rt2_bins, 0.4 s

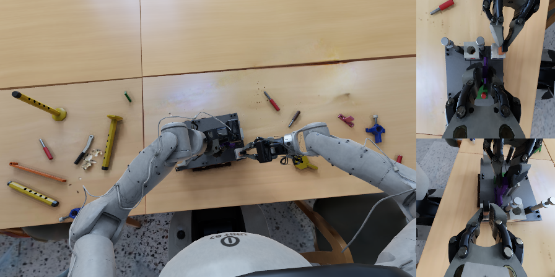R 337 -114 117, -3 89 -46, 100 6 6, 13. L 373 -45 132, 7 -64 -76, -100 -10 0, 10. Camera 238 32 909, 20 -2 -98, -9 -100 0

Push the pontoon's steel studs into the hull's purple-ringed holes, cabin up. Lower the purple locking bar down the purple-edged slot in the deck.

0 128 128 128 128 128 128 255 127 127 125 128 128 128 255
